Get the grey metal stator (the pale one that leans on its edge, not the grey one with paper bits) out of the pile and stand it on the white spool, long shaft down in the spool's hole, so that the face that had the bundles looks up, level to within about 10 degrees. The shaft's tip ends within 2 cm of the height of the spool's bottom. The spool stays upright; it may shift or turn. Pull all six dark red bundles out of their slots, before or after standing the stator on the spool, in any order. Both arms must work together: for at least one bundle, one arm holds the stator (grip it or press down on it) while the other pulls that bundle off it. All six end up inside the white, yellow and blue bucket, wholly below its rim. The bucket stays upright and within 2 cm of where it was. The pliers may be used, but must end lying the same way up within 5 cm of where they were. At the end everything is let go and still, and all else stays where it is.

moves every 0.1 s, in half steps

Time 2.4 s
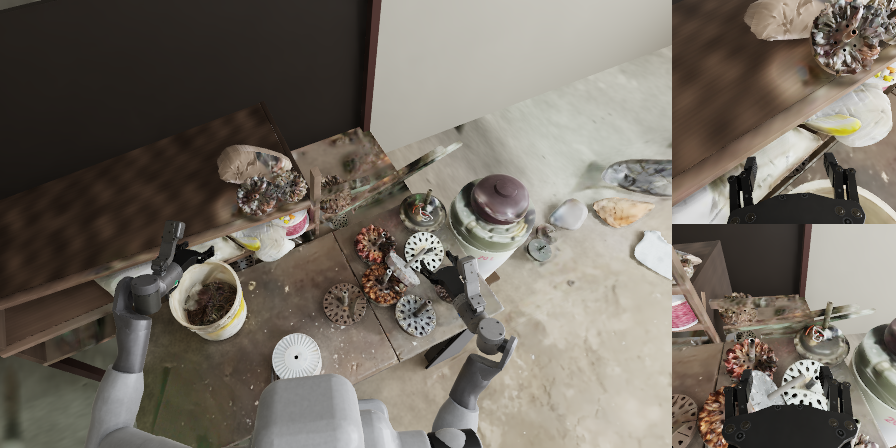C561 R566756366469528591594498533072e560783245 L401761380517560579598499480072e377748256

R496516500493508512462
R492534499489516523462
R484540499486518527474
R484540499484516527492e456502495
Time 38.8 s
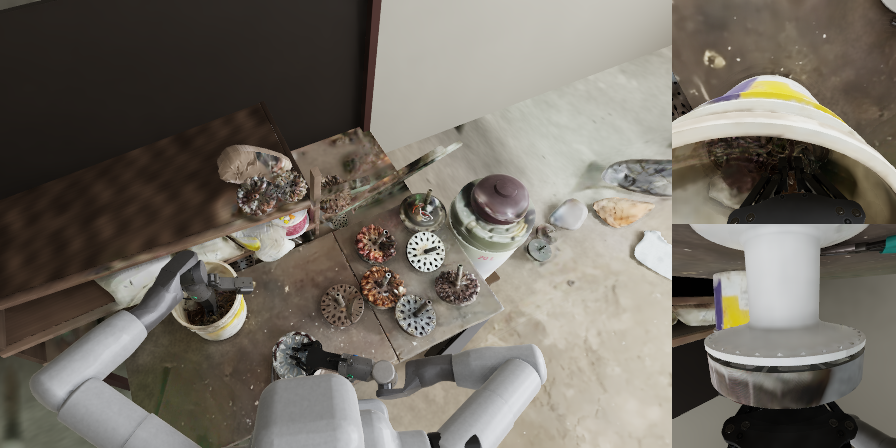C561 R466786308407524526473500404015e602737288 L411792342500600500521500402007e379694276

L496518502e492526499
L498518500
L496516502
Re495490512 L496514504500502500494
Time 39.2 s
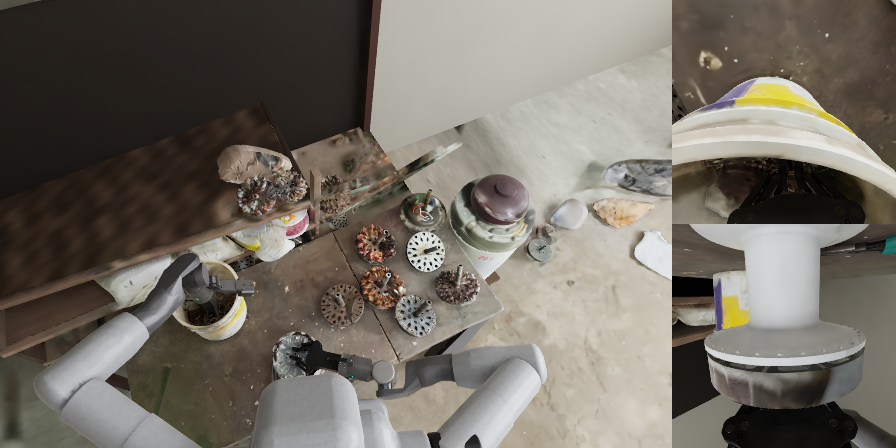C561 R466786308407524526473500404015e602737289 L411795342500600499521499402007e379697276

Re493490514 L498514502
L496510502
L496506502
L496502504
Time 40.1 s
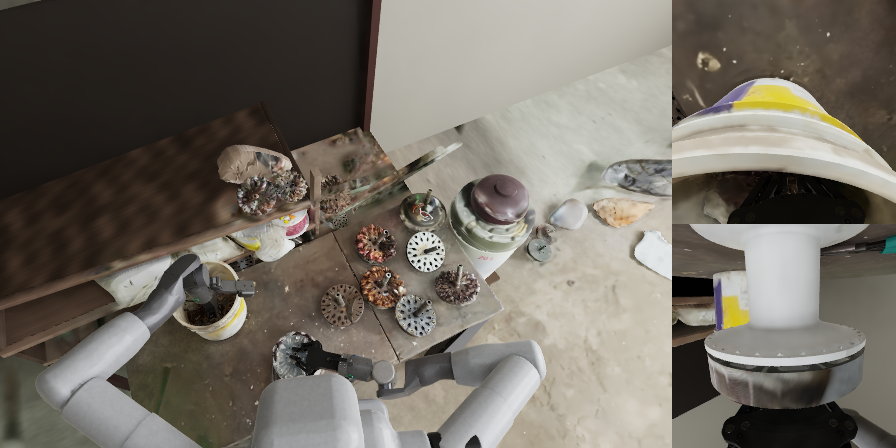C561 R466786308407524526473500404015e602735290 L410797342500600499520499402007e379697276

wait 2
L496456502500504500515
L494410502500506500515
L510388503504506500512
L524392496504508500500
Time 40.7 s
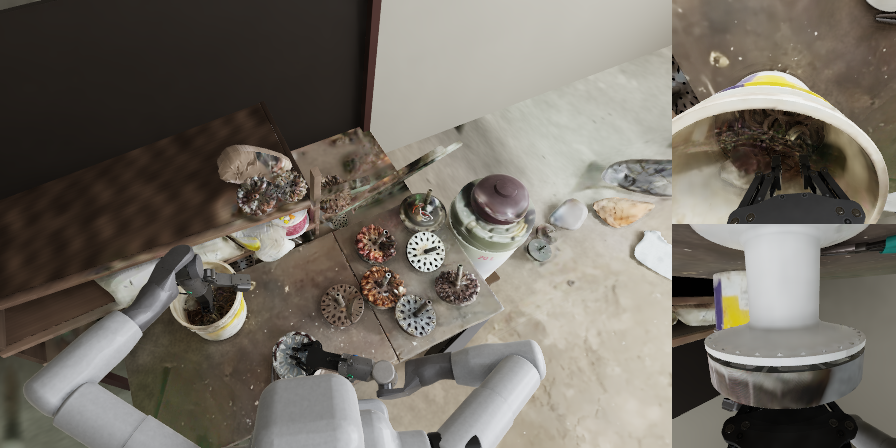C561 R466786308407524526473500404015e602735290 L411781341500600499516499401020e379691273

L551408485502510500500
L573420483502508500500
L580448477500508498500
L571470478500508500500
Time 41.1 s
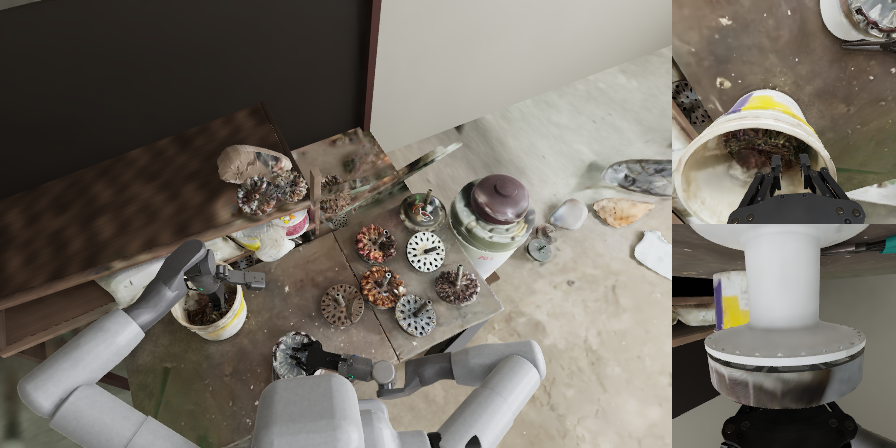C561 R466786308407524526473500404015e602735290 L423768338500600500512500401020e381685273

L568480476500506500500e527462512
L572486476500508500500e531460512
L564494478502508502500
L568500476500506502500
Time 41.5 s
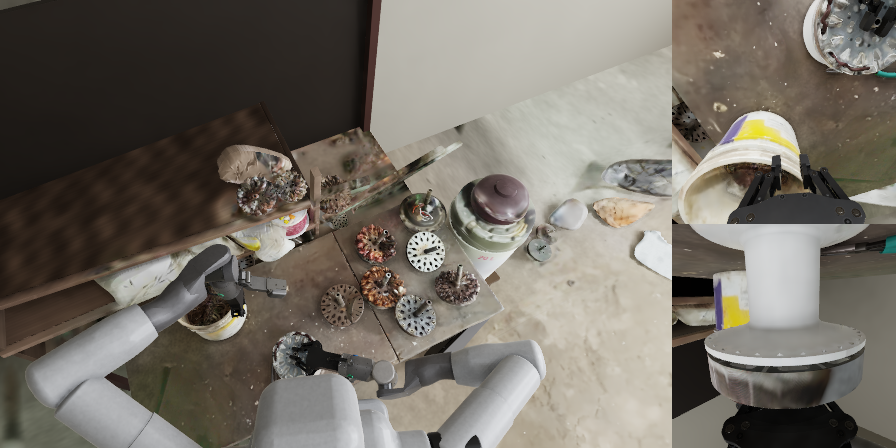C561 R466786308407524526473500404015e602735290 L438766333500600500507500400020e387679276

L572506476500506500500
L572512476500508500500e537480524
L570514474498508500500e541478525
L562518476500506502500
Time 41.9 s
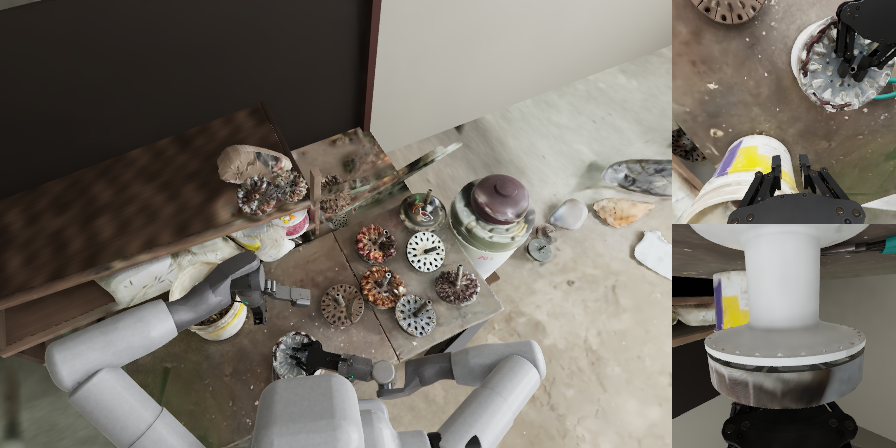C561 R466786308407524526473500404015e602735290 L451767329500600500503500400020e393677281

L564524476500506500500
L566530474498508500500
L560540478498506500500e540506537
L554548477500506500500e542508535
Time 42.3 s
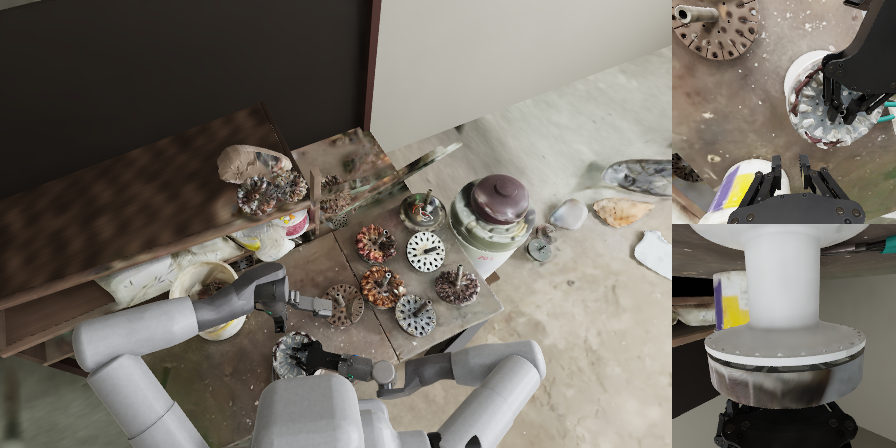C561 R466786308407524526473500404015e602735290 L465774325501600500500500400020e401679289

L541548481500506502500
L527532484
L517530491
L510532497e521494509
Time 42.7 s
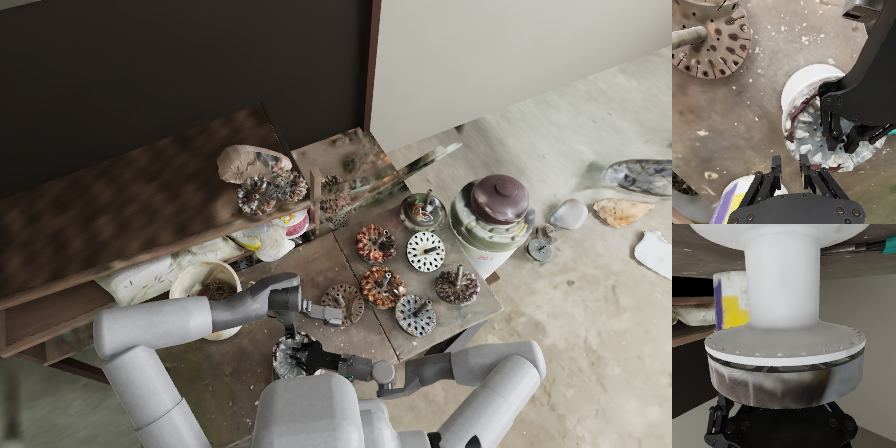C561 R466786308407524526473500404015e602735290 L471782323501600500497500400020e405682294

L506534492498502500500e526486506
L498524500
L500520498
L502518498
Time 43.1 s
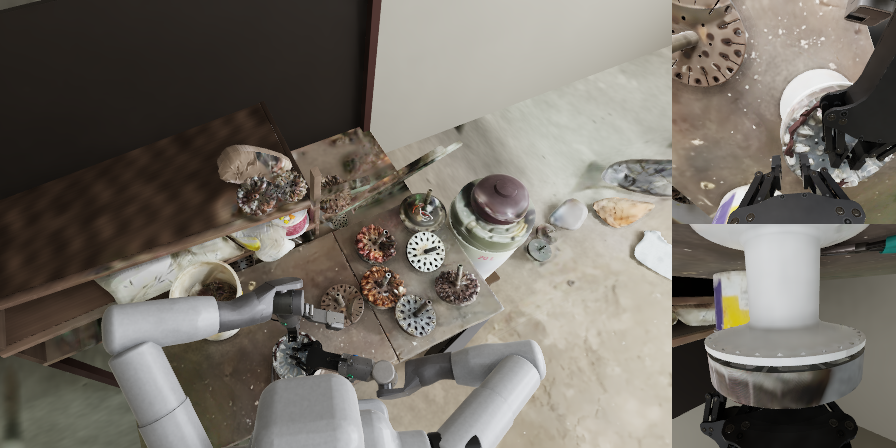C561 R466786308407524526473500404015e602735290 L471787323500600500496500400020e408681295

L502516496e520486501
L502516498e522482501
L498512502
L500512500
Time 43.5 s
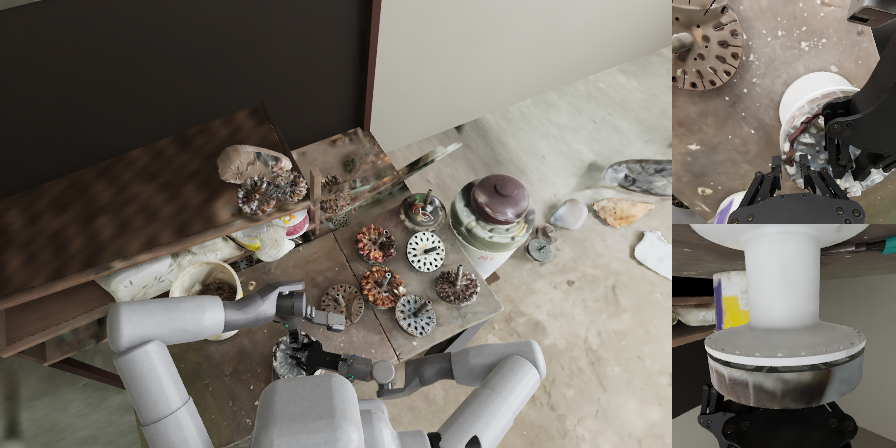C561 R466786308407524526473500404015e602735290 L472790322500600500496500400020e411680296

L500508498
L500504498
Le506492498
Le506492498
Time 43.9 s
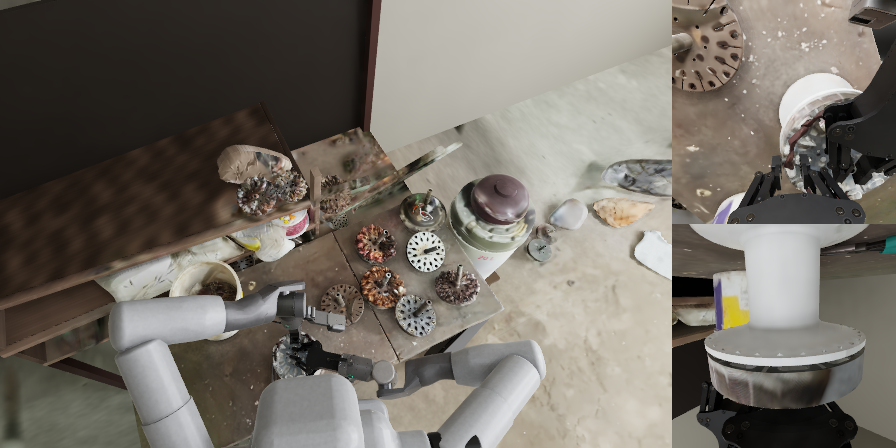C561 R466786308407524526473500404015e602735290 L472790322500600500497500400020e412680296

hold
hold
hold
L498500498500502500480
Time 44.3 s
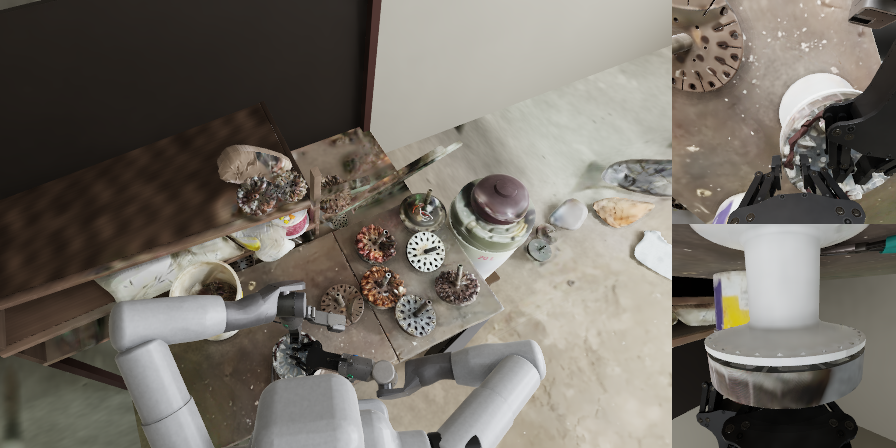C561 R466786308407524526473500404015e602735290 L472790322500600500496500400016e412680296

L498500498500502500480
L498500498500500500489
L500500500500500500494
L500500500500500500494
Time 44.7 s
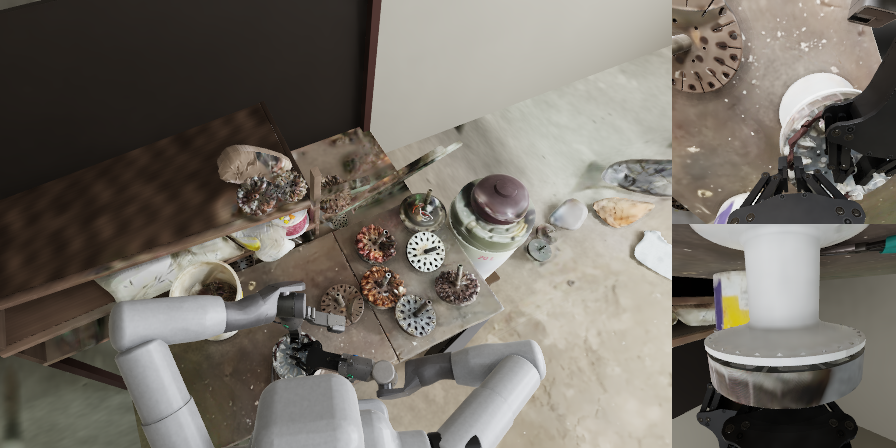C561 R466786308407524526473500404015e602735290 L472791322500600500496500400007e412679295

L500498500500500500494
L496470500
L494440502
L477416513502504500494
L460406524502508500494
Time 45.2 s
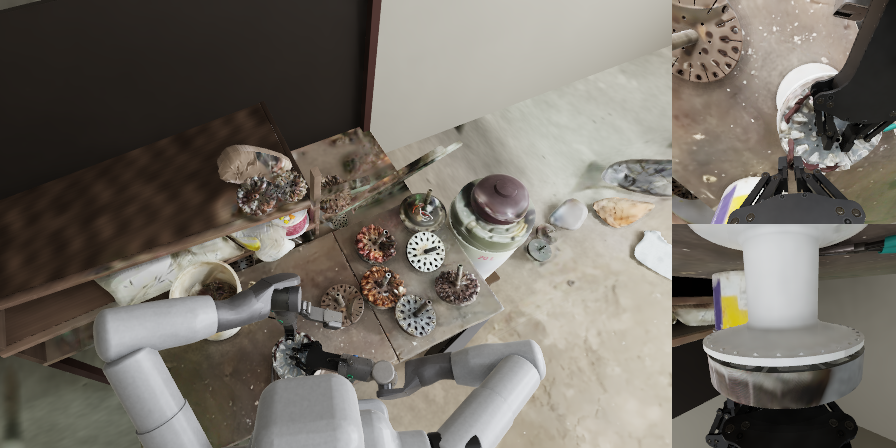C561 R466786308406524526473500404015e601735290 L469779322500600498493498400007e409673290

L438414534502506500494
L423426539504506498494
L424446537504506498494e447496457
L432462532e450512469
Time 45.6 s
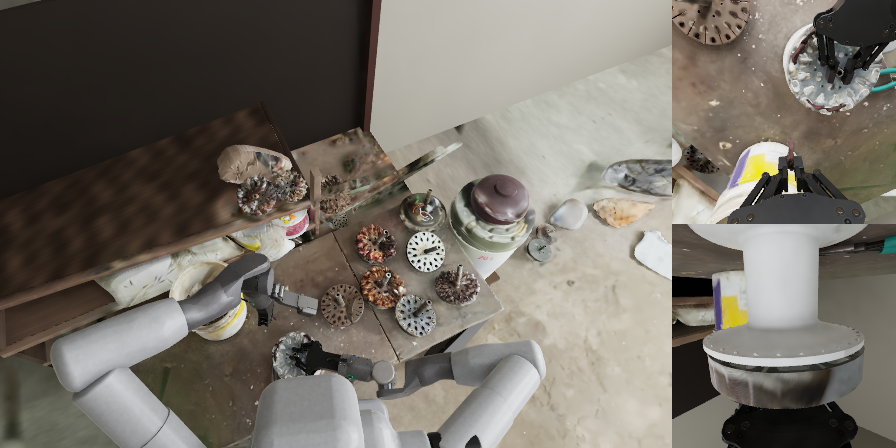C561 R466786308406524526473500404015e601735290 L454766328500600499488499401007e401667279

L440470526500504498494
L438476528
L434482530502504500494
L432484530502506500494e461522482
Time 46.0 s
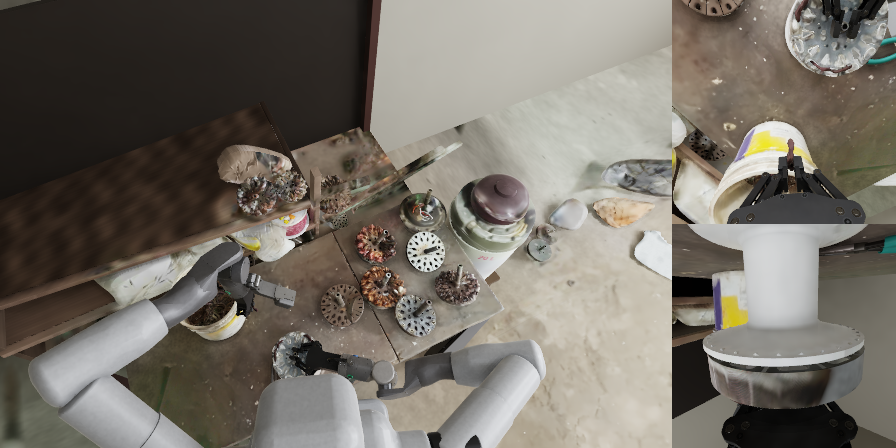C561 R466786308406524526473500404015e601735290 L441762333499600499483499401007e395668275

L459490519e470524492
L463500518
L446502523500504498494
L430504528500504500494
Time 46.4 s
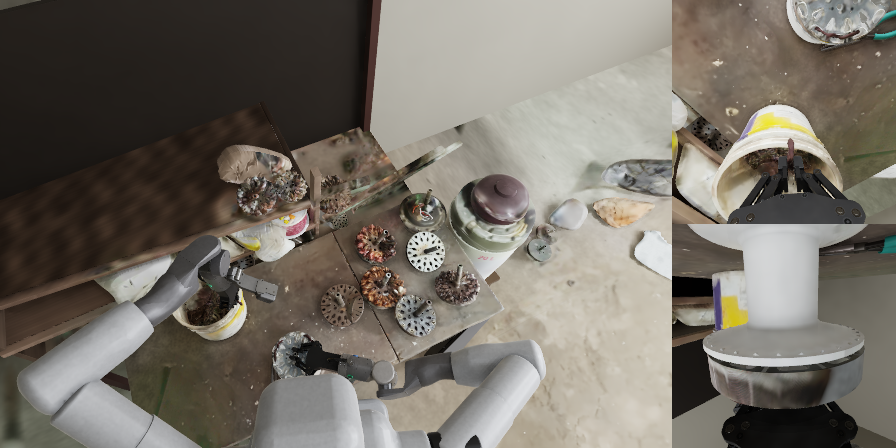C561 R466786308406524526473500404015e601735290 L430761338500600500480500402007e390673273

L434514528500504500494
L436526526500504500494e470540500
L436532524500504500494e468546500
L451544519500506496494
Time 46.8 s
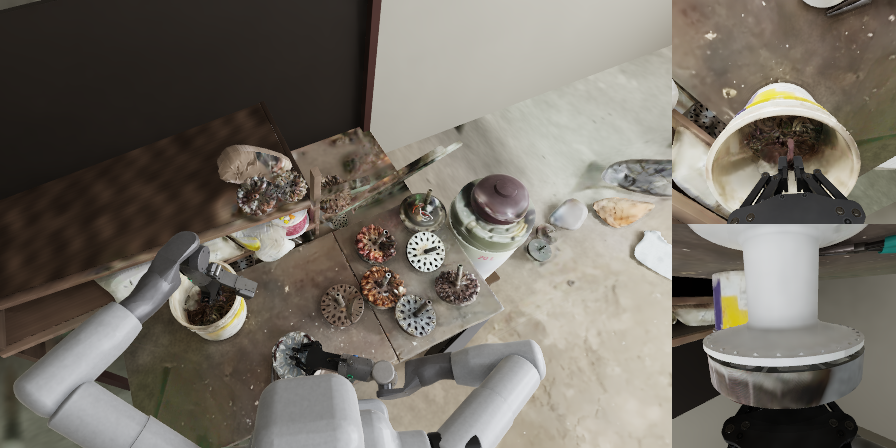C561 R466786308406524526473500404015e601735290 L418766343500600500476500403007e385679273

L457552517
L457558515500504500494
L467564512500506500494e483546513
L477572509498506500494e483552515
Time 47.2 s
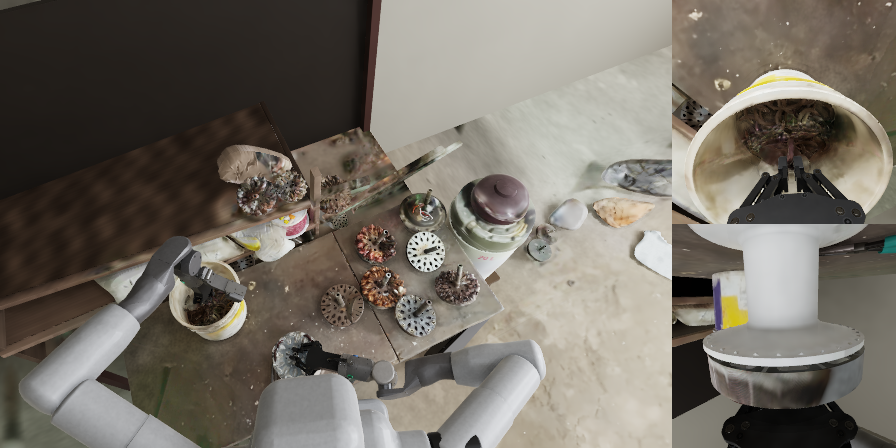C561 R466786308406524526473500404015e601735290 L410778345499600500472500404007e382685274

L488570505
L492544503
L496534502500502500494
L498536504502504500494e492528503
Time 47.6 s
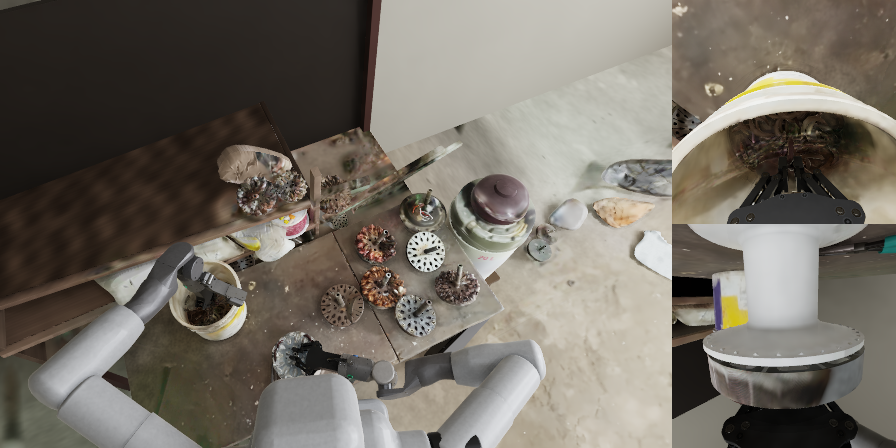C561 R466786308406524526473500404015e601735290 L408788346500600500470500405007e381691276

L498536502e490532503
L502528500500502498494
L500522502
L498518502
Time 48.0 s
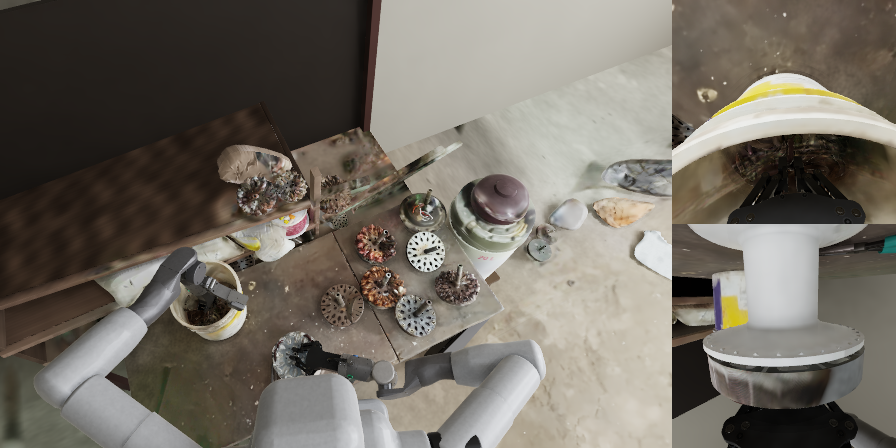C561 R466786308406524526473500404015e601735290 L408793346500600499469500405007e380695277

L498516502
L500516502
L500516502500502500494
L500514502e496518502
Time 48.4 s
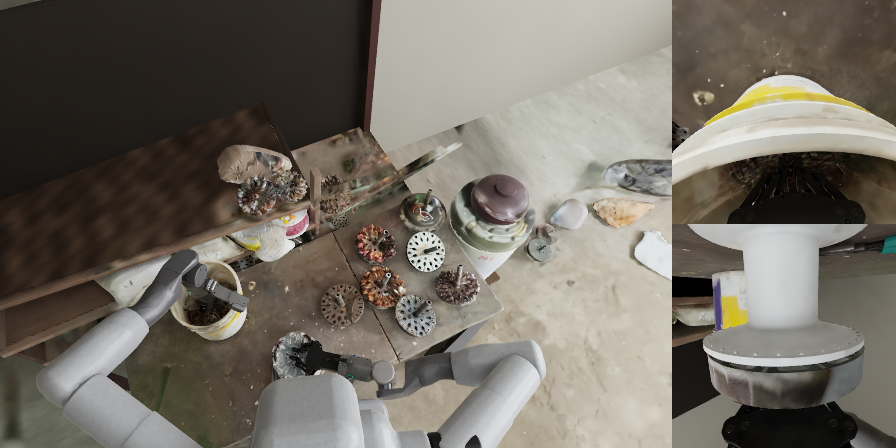C561 R466786308406524526473500404015e601735290 L408796346500600499468499405007e380696278

L498508504e496516500
L500504502
hold
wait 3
R500500500500500500519 L502468502500504500515
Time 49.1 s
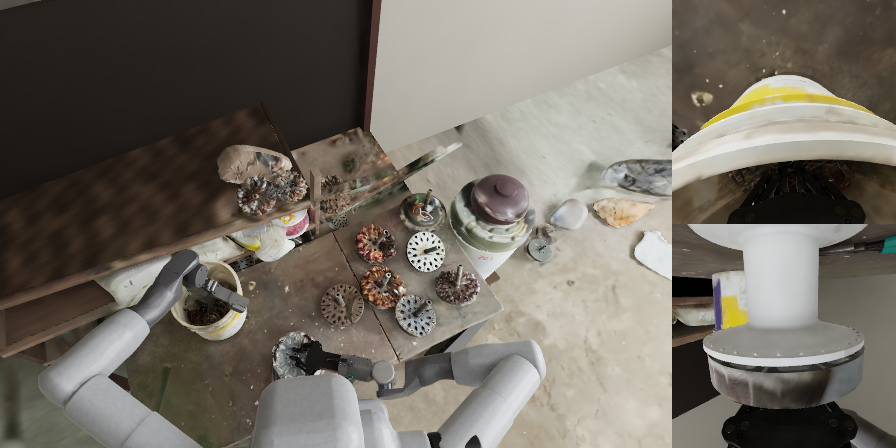C561 R466786308406524526473500404016e601735290 L408796346500600499468499405008e380697278

R500500500500500500519 L506440500500506500515
R500502498500500500515 L510422505502506500512
R500506496 L508446502
R512504493 L518450497502504498500
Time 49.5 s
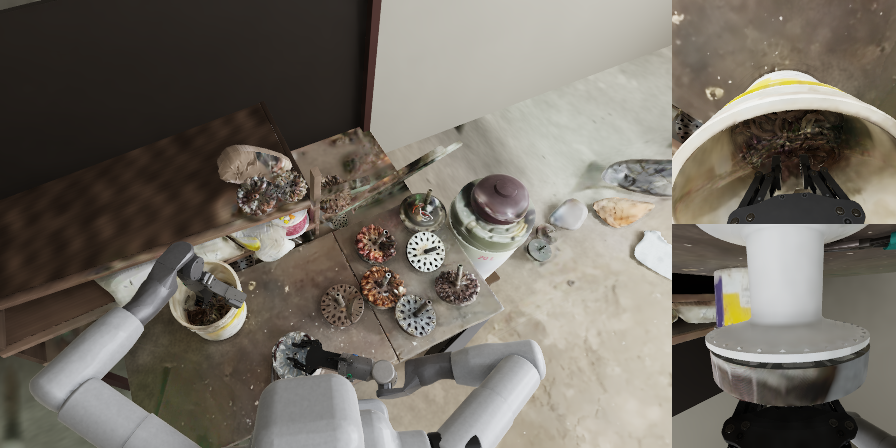C561 R467785309406523527473500404032e602735290 L409785346500600499465499406020e379693275

R523500489 L529444488502506498500
R531498488e521476487 L535432490502508500500
R521498491e512480495 L524452494e510466495
R518498493 L537464492502504500500e514464499
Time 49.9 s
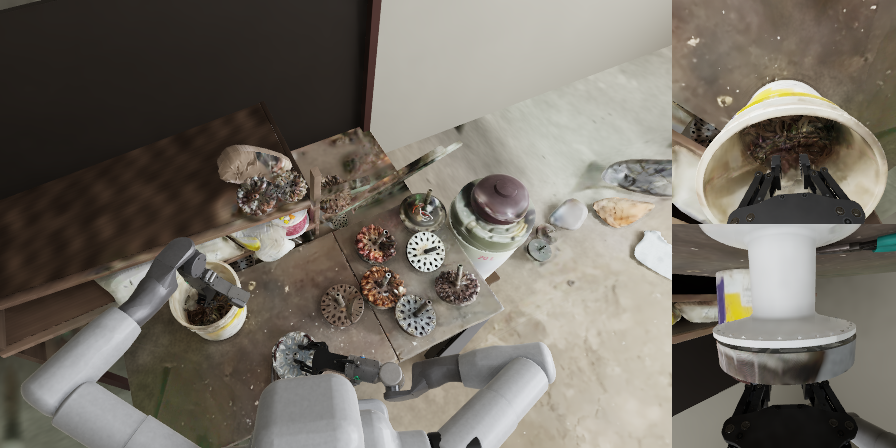C561 R471784307406523526473500404032e605732288 L415774343500600499462500408020e380689274

R522498493 L547466483500506502500
R527498492 L560460478500508500500
R518500493 L543472487
R518498493 L545480485502506500500e520468503
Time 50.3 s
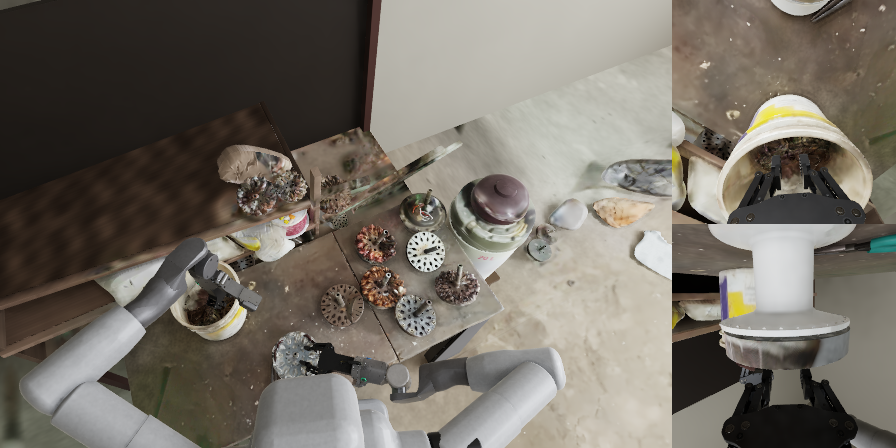C561 R475783306406523527473500404032e608729284 L425768340501600499458500409020e383684274

R521498491 L558484478e526462506
R525498492 L566482474502508502500
R516500493 L545488483500506502500
R518498493 L549492483500506502500
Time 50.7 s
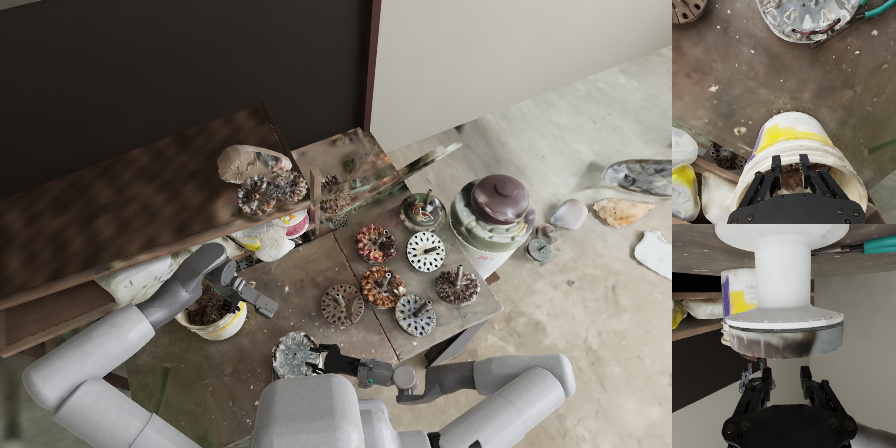C561 R479783305407524527473500404032e611727281 L435766336500600500455500410020e386679275

R521498491e511480489 L560496478500506500500
R524498494e513478487 L572498472500508500500e537468516
R516498495 L549500481e533470510
R516498495 L543504483502506502500
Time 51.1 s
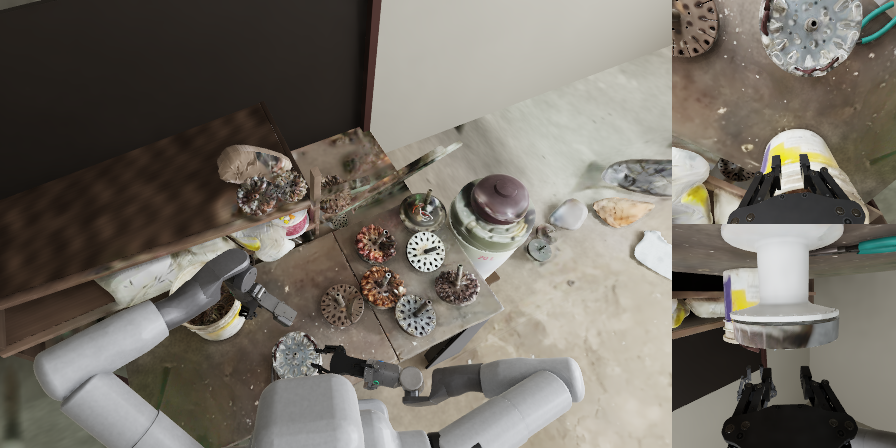C561 R483782304406524526473500404032e613724278 L447766332501600500453500412020e393674278

R519498491 L556510477500506502500
R525498492 L570512470500508502500
R516500493 L549508481
R516500495 L547514481500506500500e535484516
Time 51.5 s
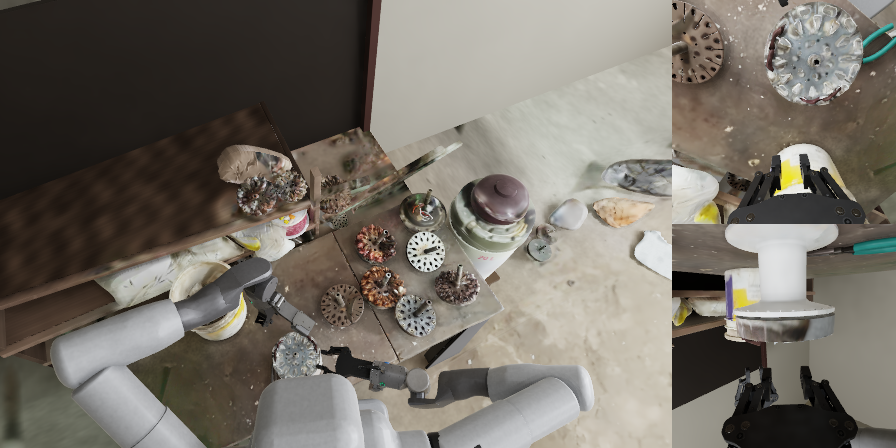C561 R487781303406524526473500404032e616722274 L458767327500600500450500414020e398673282

R518498493 L558522478500506500500e545484523
R522498493 L560526472500508502500
R516498493 L543518481
R516498493 L539528482498506500500
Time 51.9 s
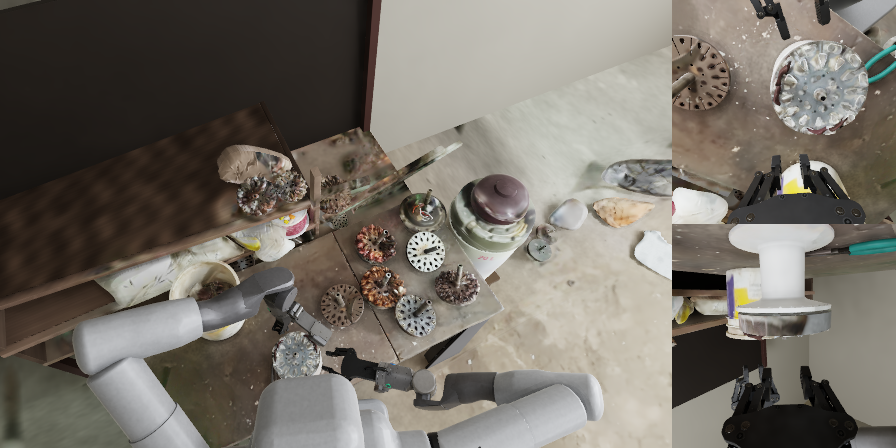C561 R490781302406524526473500404032e618720270 L469772323500600500446500416020e406672287

R518498493 L547540481500506500500
R522498493 L552546475498506502500
R516498495 L537534480
R512500495 L521534489500504500500
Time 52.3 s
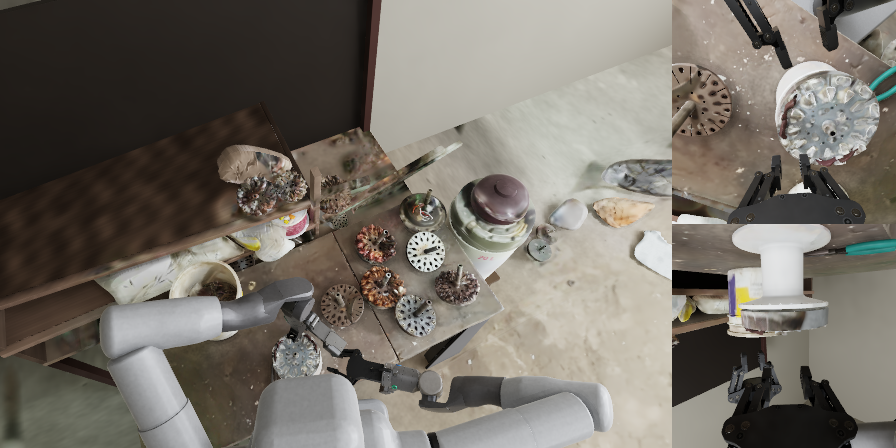C561 R494780301406524526473500404032e619718266 L477779320500600500444500417020e412675293

R510500495 L512536497
R510500495 L506538492
R510500495 L504532494
R508500497 L504524494
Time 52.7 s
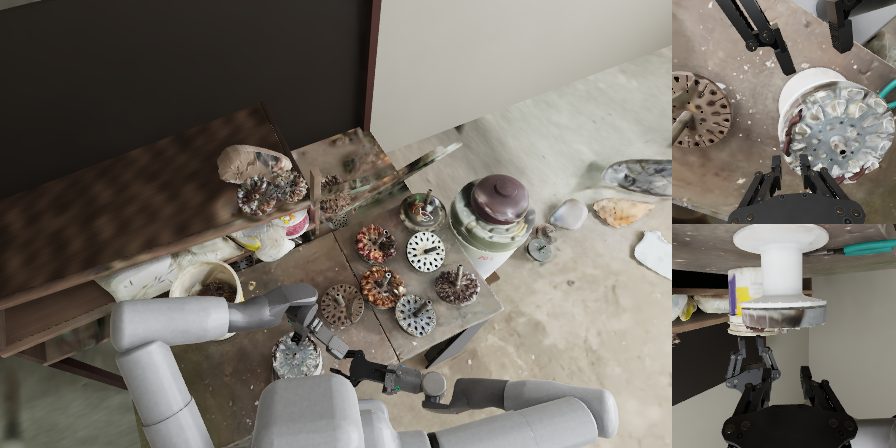C561 R495780300406524526473500404032e620716263 L478785320501600500443500418020e414678296

R506500496 L504520496
R504500496 L502518498
R504500496 L502516498
R504500496 L502514498500502502500
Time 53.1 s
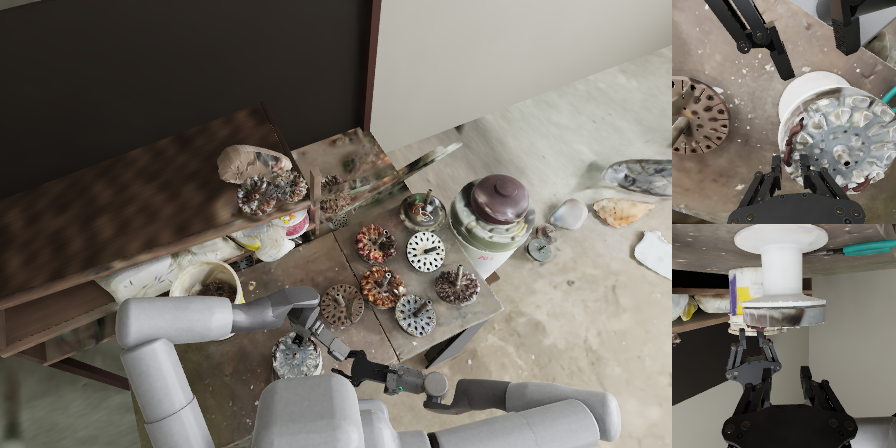C561 R496779300407524527473500404032e620716262 L479789319500600500443500418020e415680297

R504500496 L502516498
R504502496 L502512498
L500506498
L500502500
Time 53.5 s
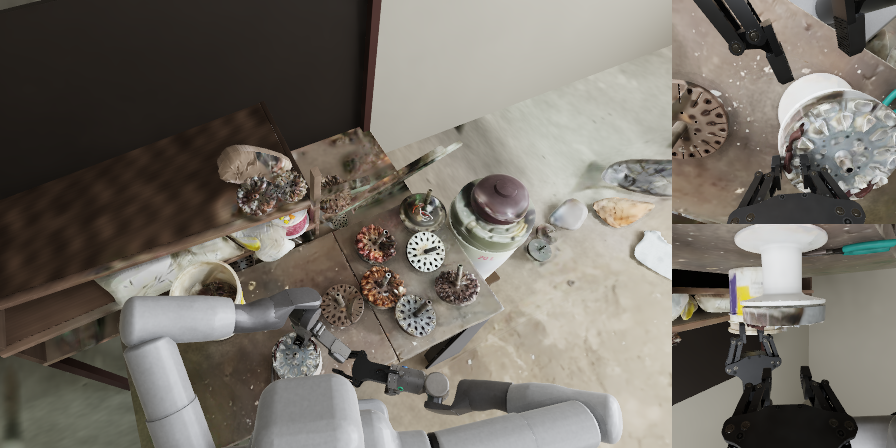C561 R497779300406523527473500404032e620716261 L479790319500600500443500418020e416680298

hold
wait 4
L500500500500500500480
L500500500500500500480
L500500500500500500490
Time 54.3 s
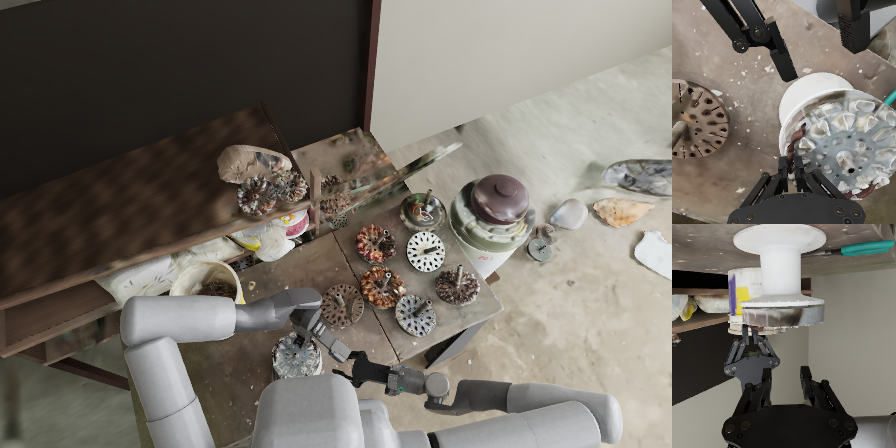C561 R497779300406524526473500404032e620716261 L479790319500600500442500418007e416680298

L500500500498500500494
L500500500498500500494
L500500500500500500494
L496468502
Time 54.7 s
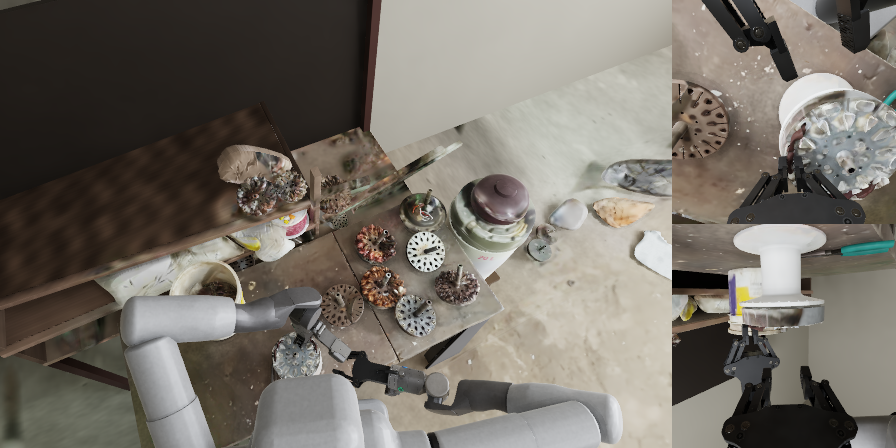C561 R497779300406524526473500404032e620716261 L479790319500600499442499418007e415680297

L492438503
L469412516502504498494
L450404529502508498494
L425414541502506498494
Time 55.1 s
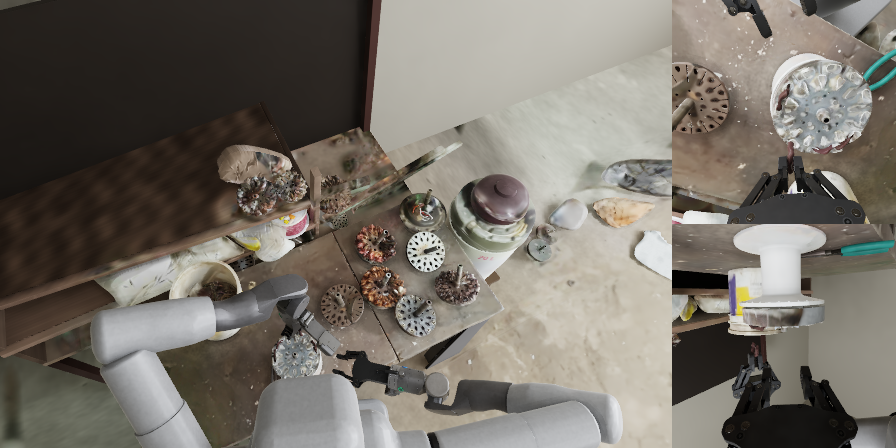C561 R497779300406524526473500404032e620716261 L471774322500600499439499421007e408673289

L413428549502504498494
L419450543502502498494
L432466536502502498494
L436474530500504500494
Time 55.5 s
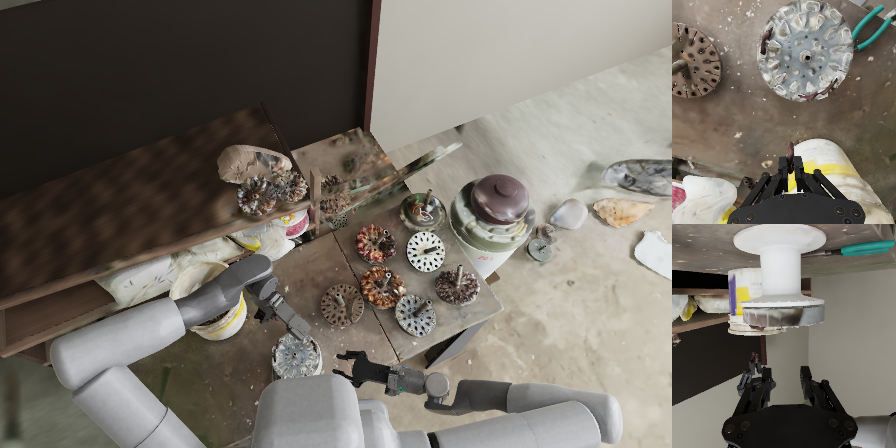C561 R497779300406524526473500404032e620716261 L458765328500600499436499423007e399671281

L456480523e487490479
L456486523e487494481
L442486528502504500494
L432484534
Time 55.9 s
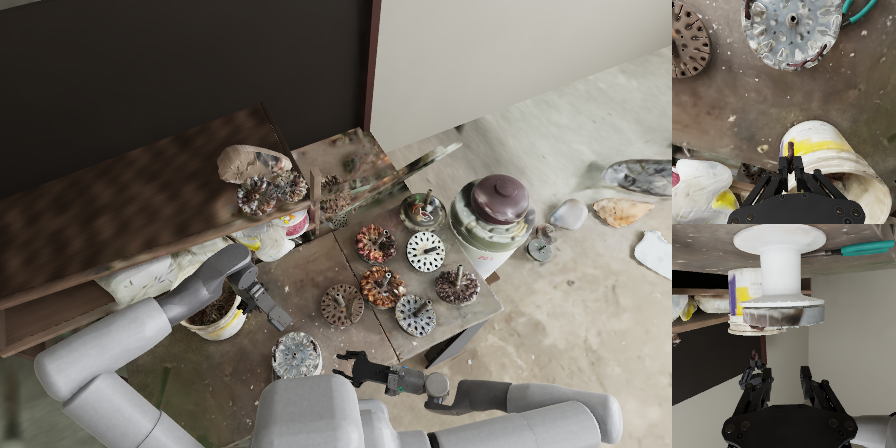C561 R497779300406524526473500404032e620716261 L445762334499600499434499425007e395671277

L454488523
L454494523500502498494
L442498526
L430500532500502500494
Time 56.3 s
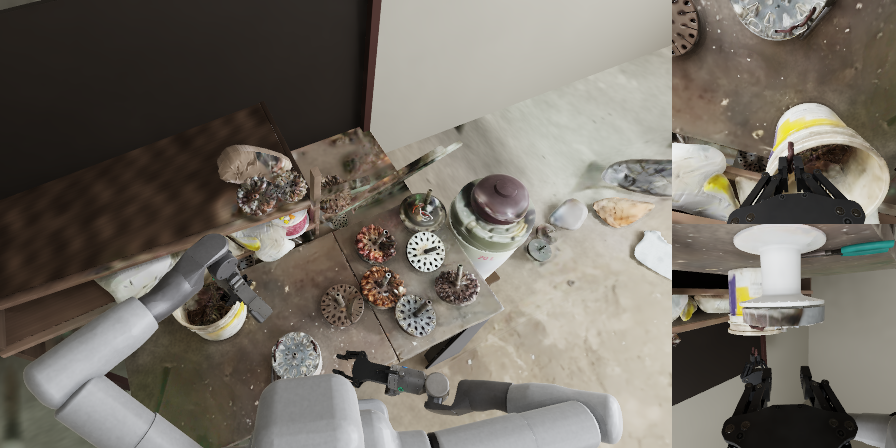C561 R497779300406524526473500404032e620716261 L435761339500600500432500427007e391673275

L453502521
L455510521500502498494
L444518527500504498494
L432522530500502500494
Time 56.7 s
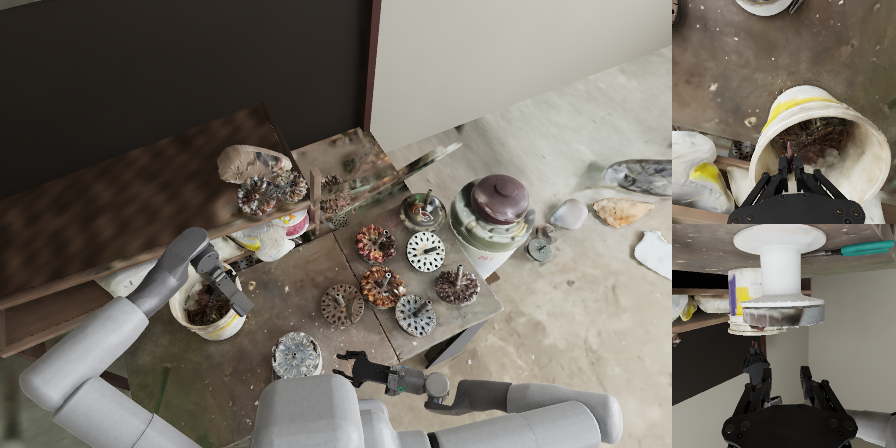C561 R497779300406524526473500404032e620716261 L424763344500600500430500429007e388676275

L455516519
L463528518500502498494e482532505
L459544519500504498494e479540509
L453556519498504498494
